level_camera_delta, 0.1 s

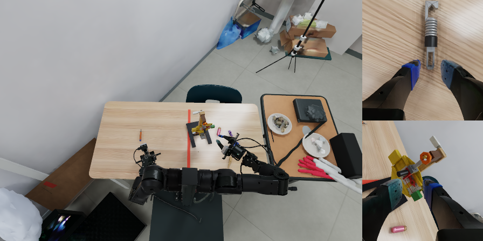R 202 1021 416, -72 18 67, 39 -70 60, 24. L -227 1304 402, -16 88 44, 93 -2 37, 24. Camera 1328, 0 89 46, 100 0 0

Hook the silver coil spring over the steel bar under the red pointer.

R500500500500500500501 L499508502500500500499
